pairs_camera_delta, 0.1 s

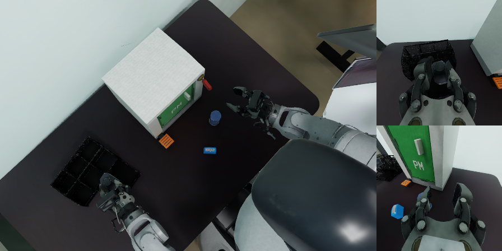R 157 -104 1214, -90 -40 18, 43 -88 18, 54. L -280 197 1161, -65 -67 36, 75 -65 12, 27. Camera 1334, 0 -19 -98

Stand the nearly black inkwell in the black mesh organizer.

R: position x=+0 y=+0 z=+0 rotation rx=+0.0 ry=-0.1 rz=+0.0 grip=+1 | L: position x=-5 y=+10 z=+10 rotation rx=-0.2 ry=-0.1 rz=-0.4 grip=-27
